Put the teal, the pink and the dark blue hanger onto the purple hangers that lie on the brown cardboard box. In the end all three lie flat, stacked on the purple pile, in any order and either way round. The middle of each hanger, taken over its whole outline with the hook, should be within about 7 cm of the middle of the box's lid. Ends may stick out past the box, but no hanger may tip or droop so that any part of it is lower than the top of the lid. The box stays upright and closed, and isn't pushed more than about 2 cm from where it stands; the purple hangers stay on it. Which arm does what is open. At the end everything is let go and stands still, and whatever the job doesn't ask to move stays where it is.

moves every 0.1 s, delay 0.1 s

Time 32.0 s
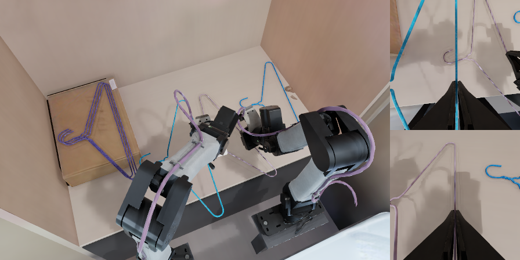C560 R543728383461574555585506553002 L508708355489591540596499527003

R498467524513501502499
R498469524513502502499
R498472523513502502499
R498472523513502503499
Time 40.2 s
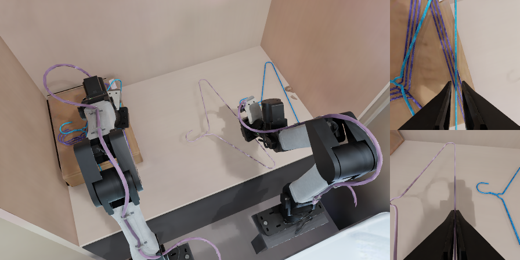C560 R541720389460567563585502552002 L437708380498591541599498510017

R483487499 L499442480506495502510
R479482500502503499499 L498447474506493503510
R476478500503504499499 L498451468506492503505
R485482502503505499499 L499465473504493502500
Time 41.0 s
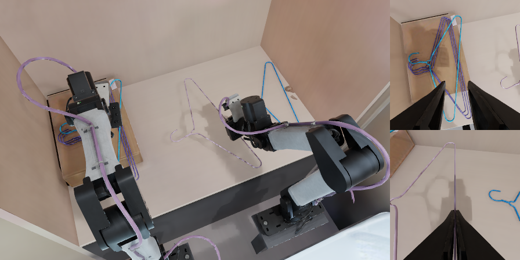C560 R526713386459567561584502554002 L436683367490586551598500519038

R482479501502510499499 L499466472505493503512
R480482499501511499499 L499469470505493502512
R470479497502510499499 L499468464504492502506
R479483500502509499499 L500473470504493501500
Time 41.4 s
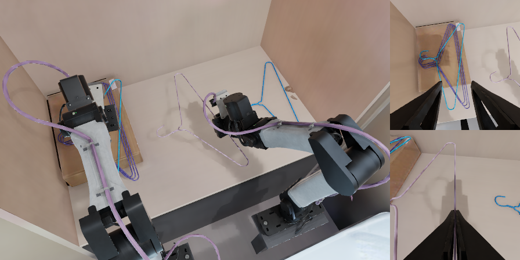C560 R516706385460566563586503551002 L436673360486582556597501524049

R481490500501510498499 L500471471504493502512
R479494498500511497499 L500472469504493501512
R469493496501510498499 L500468464505492502506
R477492498502509499499 L500472470504493502500
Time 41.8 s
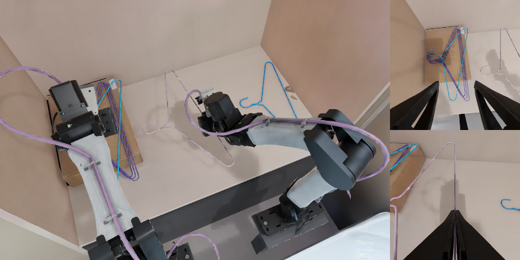C560 R506703384463567565588502548002 L435665352481579559595501530061

R479494499502510499499 L502471471505493502511
R477496499502511498499 L501471470505493501512
R467497497502510498499 L499465466506492502507
R476497497503509499499 L500467472506494502500
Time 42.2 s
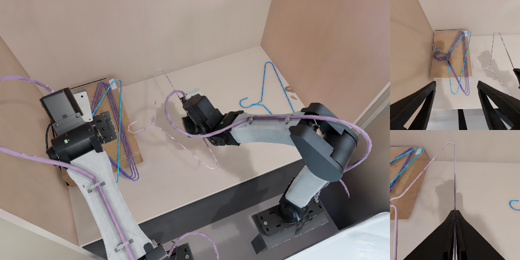C560 R495702382466567566590503544002 L434658343476576560593501536072

R478497498503509499499 L502463473507495502511
R477498498503510498499 L503464472507495502511
R467497497503510498499 L503461467507494502506
R476497497503508499499 L505466474506496502500
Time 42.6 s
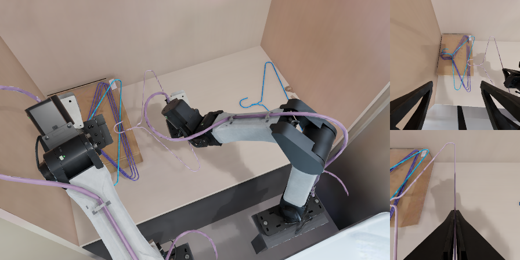C560 R484702381468567567591503540002 L433649335470572562590501543082

R478498497503509498499 L506465473507496502507
R478499497503510498499 L506467472506496501507
R467498496504510498499 L505463467507495502500
R477498495504508498499 L507469475506498503500
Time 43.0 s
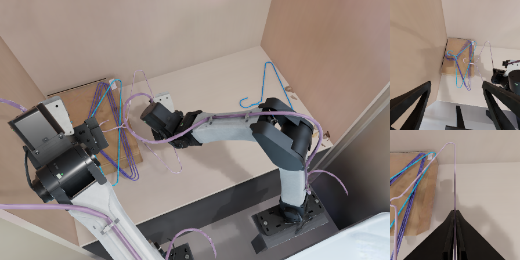C560 R472702379471567568593503536002 L432640327464568564587499550089

R479499495504508497499 L510472477504501502500
R479499497503509496499 L510476479502503501500
R469499496504509497499 L507473477
R479500495504508497499 L509481484500503501500
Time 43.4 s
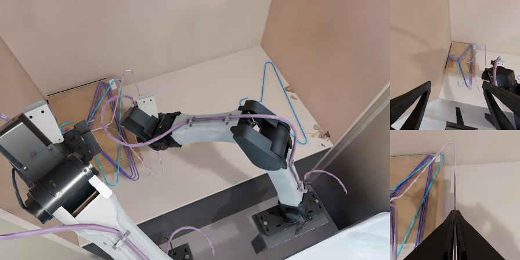C560 R460701378473567569594504533002 L431631319460564565585498553089

R482502493504507496499 L511486488500504500500
R480502495503507495499 L511490490499505500500
R478500497504507496499 L508489490500503500500
R476501494504505496499 L508491494500503501500
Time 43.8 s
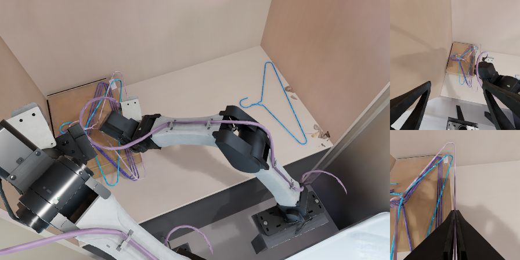C560 R449702376475567570595505530002 L431627315461565565585498553089

R480503493504505494499 L510494497501504501500
R487503496504504494499 L509495498501503501500
R492509500504504494499 L507494498501502502500
R498513504504504494499 L506494499
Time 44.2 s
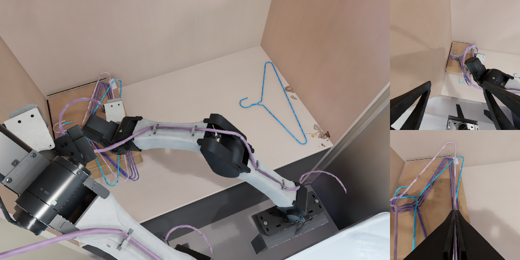C560 R439702374475567570596506529002 L432626314462565566585497552089

R496514507505504495499 L506493499501502502500
R499511506505503495499 L505494499
R503509506505503496499 L505495499
R504506506505503497499 L503498499
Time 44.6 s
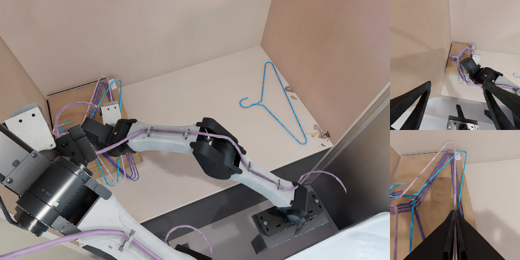C560 R436707375477568570596504528002 L433625314462564567586498551089

R504506507505503497499
R503508507505503497499
R503510506505503497499
R503508505505503498499
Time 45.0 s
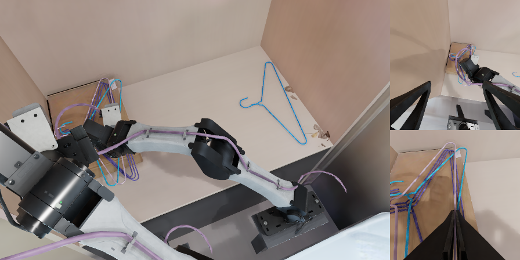C560 R436709375478568570596503528002 L433625314463564567586498550089

R503506505505503499499
R503504505505503499499
R505504505505503498499
R506505504505503497499
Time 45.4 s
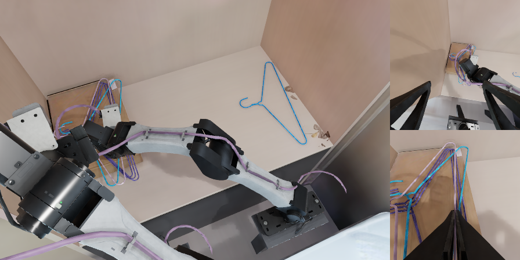C560 R435710375477568570596504528002 L433625314462564567586498550089

R507506504505503496499
R507506504505503496499
R508506504505503496499
R507506504504502496499
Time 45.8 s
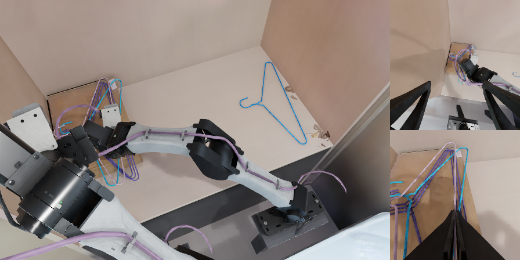C560 R435710376477567571596503528002 L433625314462564567586498550089

R505504503503502497499
R502501502
hold
R500497500
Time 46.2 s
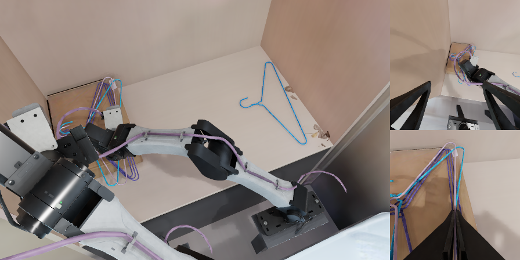C560 R437712377481565573597500526002 L433625314462564567586498550089

R500497500
R500498500
R499498500
R499498499
R499498499
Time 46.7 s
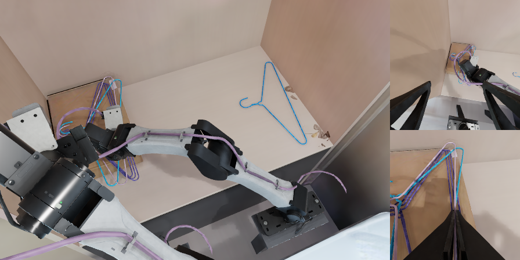C560 R437712377481565574597499525002 L433625314462564567586498550089

R499498500
R499498500
R499498500
hold
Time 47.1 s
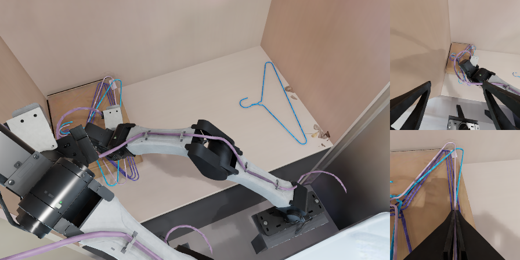C560 R437712377481565574597499525002 L433625314462564567586498550089

hold
hold
R499500499499499501517
R499500499499499501517
R499500499499499501513
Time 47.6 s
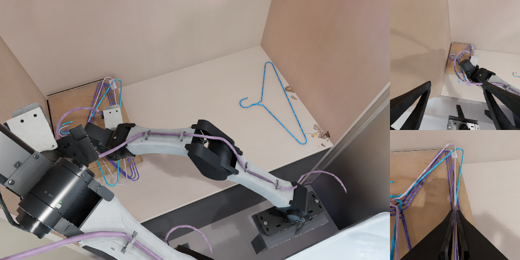C560 R437712377481565574597499525012 L433625314462564567586498550089

hold
hold
hold
R501494497
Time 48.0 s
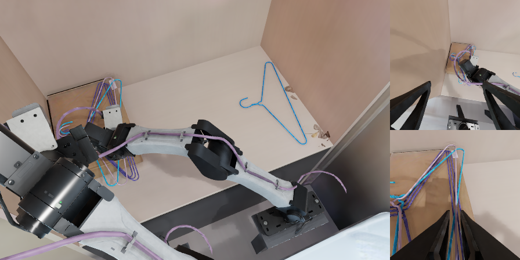C560 R437712377480565573597500526018 L433625314462564567586498550089

R502486496
R504470494
R506454492
R516446494
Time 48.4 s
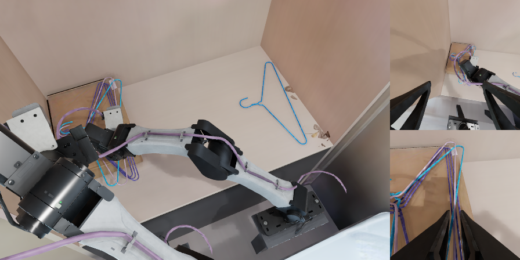C560 R438712376482566573597498526018 L433625314462564567586498550089

R526444497501500503500
R532453499
R536473505501498502500
R536491510501497502500
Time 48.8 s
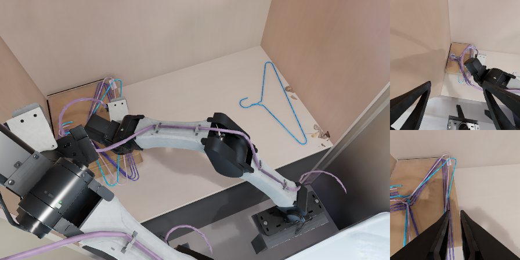C560 R446698374481566573596499527018 L433625314462564567586498550089

R541501515501497501500
R523496513501497503500
R519490513502496506505
R520488512502495507505
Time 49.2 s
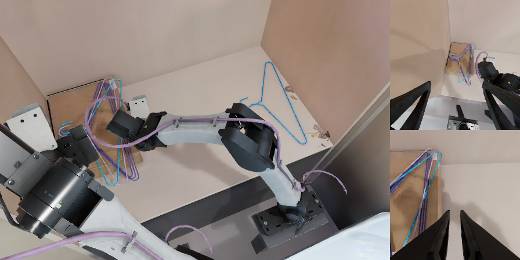C560 R460702378483568571596496528019 L433625314462564567586498550089

R532492512502495505500
R521489512502496505500
R520489514502496505500
R521492513502495505500
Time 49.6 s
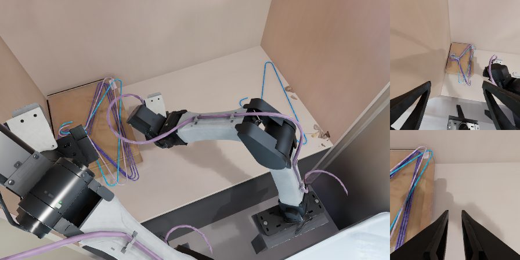C560 R471702381480568571595497530022 L433625314462564567586498550089

R532497512502494504500
R522494511502495504500
R520491512502495505505
R520491512502494505505
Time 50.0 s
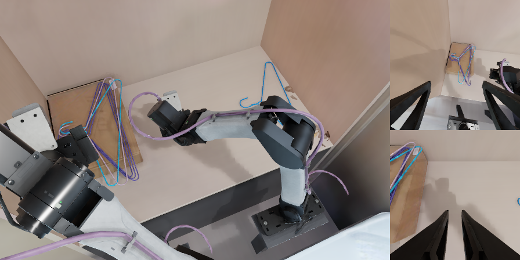C560 R482705384478568570594497533023 L433625314462564567586498550089

R531496512502493504500
R523494511502495504500
R521493511503494504500
R520493511503493504500
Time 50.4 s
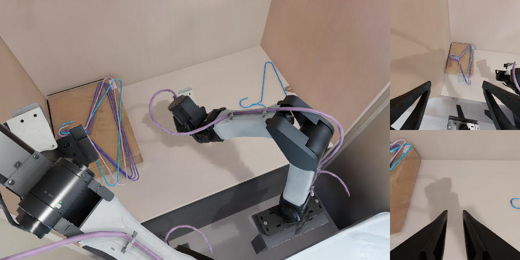C560 R493706387475568569593498536026 L433625314462564567586498550089

R529497512502493504500
R522494512502495503500
R520494511503494504506
R521495510503493504506
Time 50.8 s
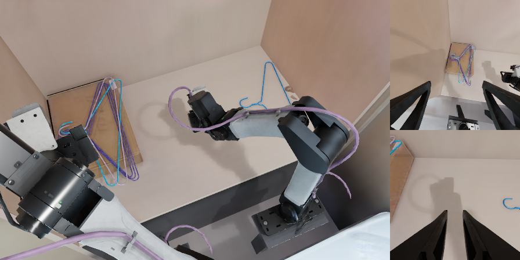C560 R503708390473569568592499538027 L433625314462564567586498550089

R530498511502492503500
R522495511502494503500
R519494511503493503500
R520496510503492503500
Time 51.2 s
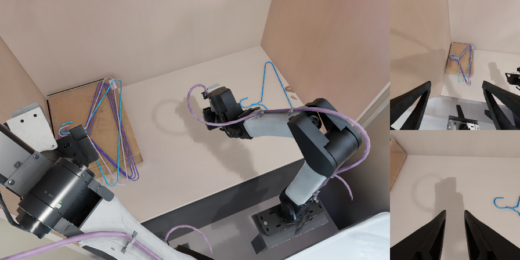C560 R514710394471569567591499540031 L433625314462564567586498550089

R530499511503492503500
R522497510503493503500
R519495509503492503500
R519495510504490503500
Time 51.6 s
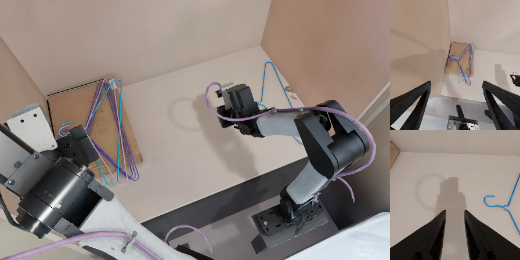C560 R525712397469569565590500543031 L433625314462564567586498550089

R529497512503491503500
R521497509503492502500
R518497507503491502500
R519498508503490503500
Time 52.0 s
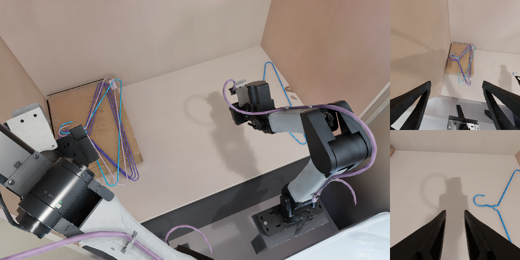C560 R536713400467569565589501545031 L433625314462564567586498550089

R530501510503491503500
R522502508502492502500
R519506506501490501500
R520507506500489501500
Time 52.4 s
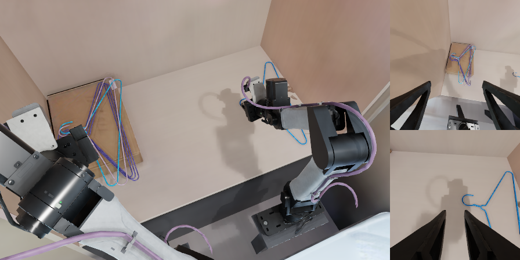C560 R546713404464567565588501548031 L433625314462564567586498550089

R530507510501491502500
R521502510501492502500
R518503510502492502500
R519505510501492502500
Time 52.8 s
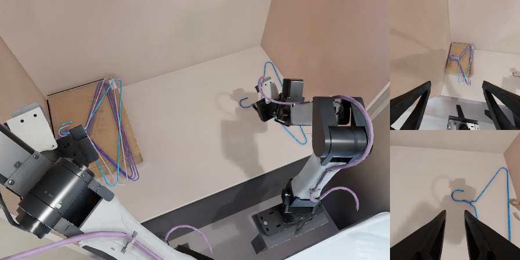C560 R557716406462568563586501550031 L433625314462564567586498550089

R529509512501493502500
R522507509500495502500
R515514507501494502500
R511522506501493502500
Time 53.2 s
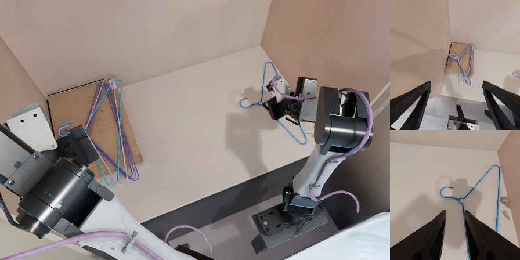C560 R567719409462567563586501551031 L433625314462564567586498550089

R514528508500494503500
R513518508502496502500
R505512509504496502500
R499510509505496502500
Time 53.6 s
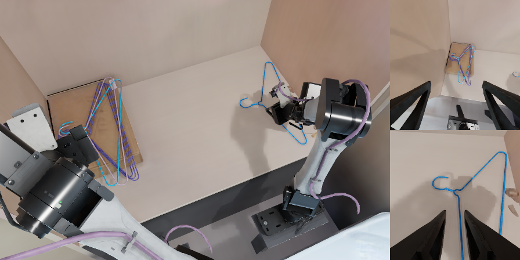C560 R572728409460569560585503553031 L433625314462564567586498550089

R498515507504496502500
R497515506503497502500
R497508506503497502500
R497506505503497502500
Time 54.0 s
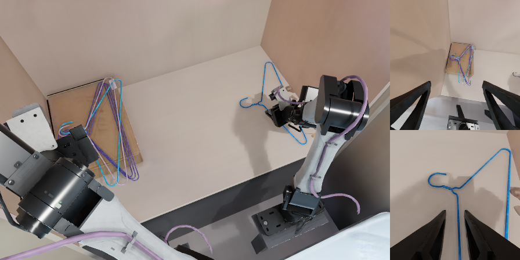C560 R573733410460569561584502554031 L433625314462564567586498550089

R497506504502497503500
R497508503502497503500
R497507502501498503500
R497507503502498502500
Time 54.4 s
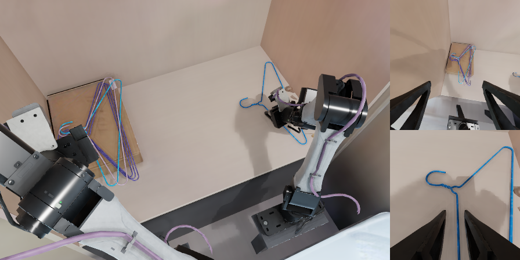C560 R573735410459568561584501555031 L433625314462564567586498550089

R497507503502498502500
R497508501501498503500
R497506500500498503500
R497506499499498503500
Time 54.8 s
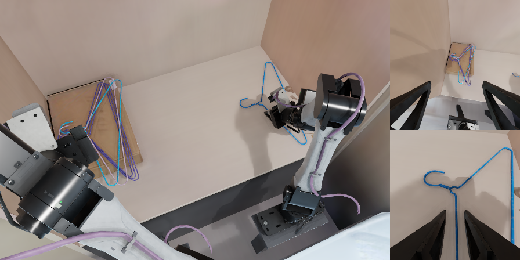C560 R573736412459566562583500555031 L433625314462564567586498550089

R497506498498499502500
R497506498498499502500
R497506498498499502500
R497506498
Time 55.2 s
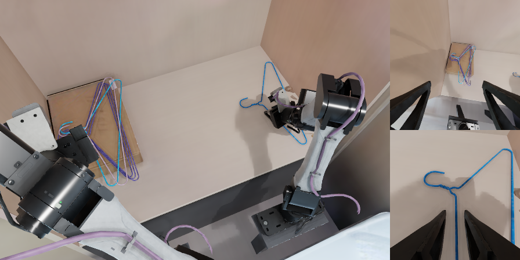C560 R572736412458566563583500555031 L433625314462564567586498550089

R498506497
R499506496
R499505495
R500505495
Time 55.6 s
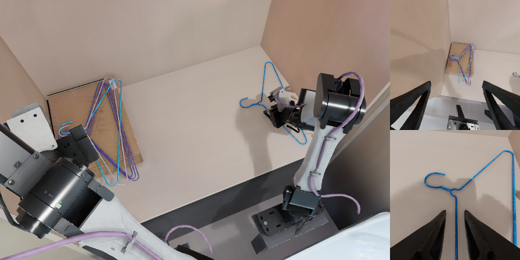C560 R572736413457565563583501556031 L433625314462564567586498550089

R500505495
R500505495
R500505495
R500505496
R500504496
R500504496
R500504496498500500469
R500504496498500500469
R501504497499501499487
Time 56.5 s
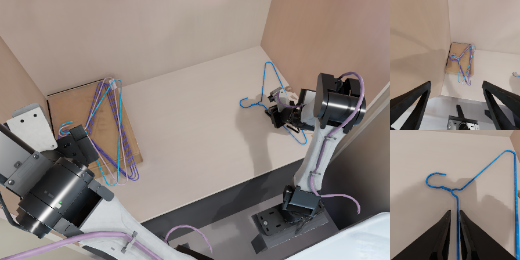C560 R571736412455564562582502557009 L433625314462564567586498550089

R502504498
R502504498
R502504498
R502500498
R502496498
R502488498
R502480498
